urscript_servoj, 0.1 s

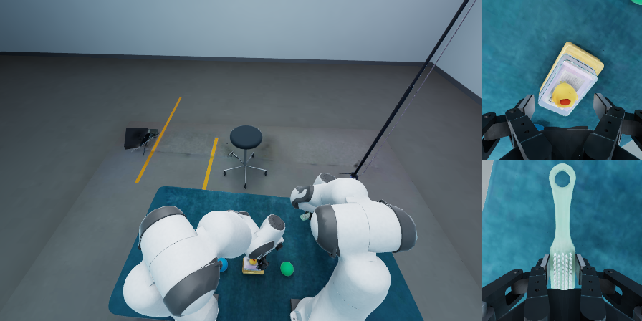R joints 46 10 -49 -147 16 152 7, 444 -292 93, -1 0 -100, -93 -37 1, 31. L joints -27 -5 -26 -160 0 142 -38, 200 6 88, -12 20 -97, -86 -51 0, 72. Camera -103 57 1121, 67 3 -74, 6 -100 0
servoj([0.8014, 0.1691, -0.8563, -2.5677, 0.2783, 2.6587, 0.1174]) # right
rq_move(163) # right
servoj([-0.4654, -0.0798, -0.4488, -2.7964, -0.0024, 2.4866, -0.6560]) # left
rq_move(38) # left

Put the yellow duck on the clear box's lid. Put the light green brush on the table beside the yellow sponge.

servoj([0.9174, 0.1035, -0.8739, -2.6435, 0.1889, 2.7043, 0.3405]) # right
rq_move(254) # right
servoj([-0.4251, -0.2895, -0.3530, -2.8440, -0.0589, 2.3764, -0.4490]) # left
rq_move(39) # left
